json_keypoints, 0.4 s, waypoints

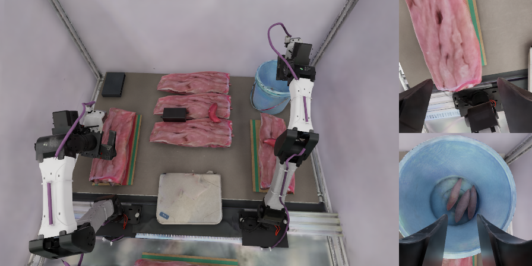R 583 -391 243, 78 -11 -62, -3 -99 13, 41. L 192 327 231, 49 -8 -87, -16 -99 0, 91. Camera -110 -48 968, 47 2 -88, 4 -100 0
{"right": {"points": [489.7, -378.1, 317.2, 584.0, -360.9, 238.8, 581.8, -421.3, 246.7]}, "left": {"points": [133.7, 336.6, 335.4, 183.2, 272.5, 231.1, 200.7, 381.7, 230.9]}}

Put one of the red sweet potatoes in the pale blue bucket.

{"right": {"points": [398.8, -357.5, 346.5, 450.9, -340.6, 233.7, 482.1, -399.6, 262.7]}, "left": {"points": [134.0, 336.6, 335.0, 183.1, 272.8, 230.1, 200.9, 382.0, 230.5]}}
